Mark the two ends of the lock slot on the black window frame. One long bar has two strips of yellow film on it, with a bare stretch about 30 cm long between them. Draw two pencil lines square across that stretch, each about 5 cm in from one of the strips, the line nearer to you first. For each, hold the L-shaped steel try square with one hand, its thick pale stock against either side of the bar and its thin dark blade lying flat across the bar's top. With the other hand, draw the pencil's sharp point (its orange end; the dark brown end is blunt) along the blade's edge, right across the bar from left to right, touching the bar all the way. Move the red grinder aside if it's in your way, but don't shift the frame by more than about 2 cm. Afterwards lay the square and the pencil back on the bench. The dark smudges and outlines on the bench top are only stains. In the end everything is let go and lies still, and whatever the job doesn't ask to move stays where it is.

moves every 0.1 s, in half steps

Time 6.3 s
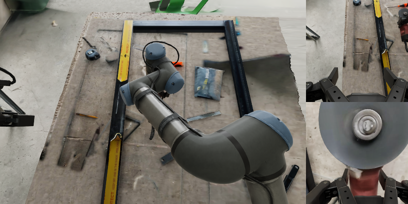C557 R508741408500600499600500493059 L411648331501588548600502493087

R601490528
R577508522
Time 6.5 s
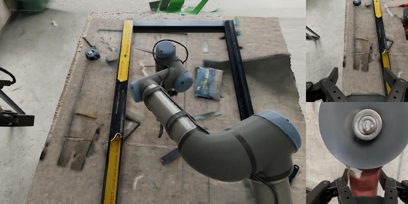C557 R517741410500600499600500493059 L411648331501588548600502493087

R558524518
R527536511
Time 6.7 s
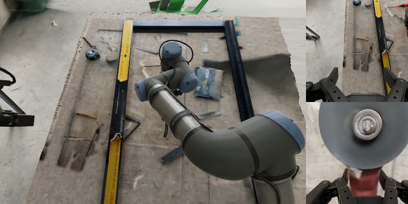C557 R521744411500600499600500493059 L411648331501588548600502493087

R515540503
R500528502
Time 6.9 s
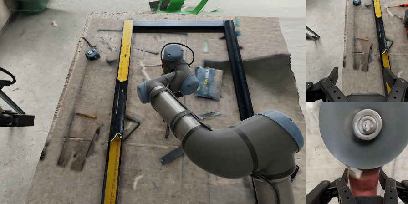C557 R522748411500600499600500493059 L411648331501588548600502493087

R500518502
R499506504
